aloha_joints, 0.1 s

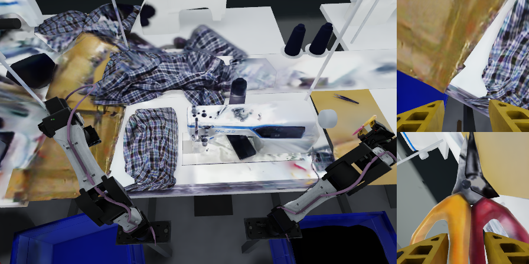R joints -64 119 81 9 -49 90, 350 -679 164, 93 -18 -32, -21 44 -88, 31. L joints 34 85 95 -80 1 3, 258 421 260, 28 17 -95, 51 -86 0, 40. Camera -174 21 976, 55 0 -84, -3 -100 -2
[0.588, 1.492, 1.657, -1.401, 0.017, 0.060, 0.42, -1.121, 2.082, 1.421, 0.157, -0.855, 1.572, 0.33]

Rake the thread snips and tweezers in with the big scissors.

[0.588, 1.492, 1.657, -1.401, 0.017, 0.060, 0.41, -1.042, 2.180, 1.546, 0.196, -0.782, 1.651, 0.00]
